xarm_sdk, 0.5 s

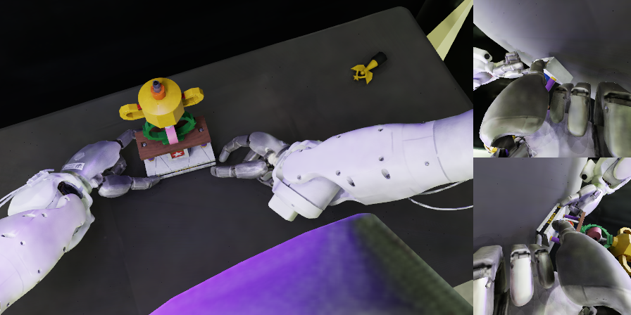R 470 -52 32, 25 83 -50, -57 54 61, 37, tips -32 -72 202, -27 -116 199, -14 -76 99, 6 -79 90, 22 -88 79. L 532 78 20, -6 -64 -77, 100 -10 1, 70, tips -54 58 199, -52 142 199, -18 73 100, 1 74 93, 22 80 85. Camera 187 29 789, 35 -14 -93, -37 -93 0
right.set_servo_cartesian([469.9, -51.5, 32.2, 129.1, 37.6, -170.2])
right.set_gripper_position(333)
right.move_thumb(-32.2, -72.5, 201.7)
right.move_index(-27.0, -116.0, 198.9)
right.move_middle(-13.6, -76.3, 99.5)
right.move_ring(5.9, -79.0, 90.2)
right.move_little(22.2, -87.8, 79.2)
left.set_servo_cartesian([532.1, 78.3, 19.9, 179.6, 39.7, 84.1])
left.set_gripper_position(618)
left.move_thumb(-53.9, 58.2, 198.6)
left.move_index(-52.3, 141.9, 199.4)
left.move_middle(-18.3, 73.3, 99.9)
left.move_ring(1.0, 74.2, 93.0)
left.move_little(21.6, 80.3, 85.3)

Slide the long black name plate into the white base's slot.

right.set_servo_cartesian([470.0, -44.0, 31.3, 129.1, 37.5, -170.3])
right.set_gripper_position(350)
right.move_thumb(-32.1, -72.8, 201.6)
right.move_index(-26.8, -115.5, 198.7)
left.set_servo_cartesian([532.1, 78.2, 19.9, 179.6, 39.7, 84.1])
left.set_gripper_position(239)
left.move_thumb(-54.0, 58.1, 198.6)
left.move_index(-52.1, 141.5, 199.4)
left.move_ring(1.1, 74.1, 93.1)
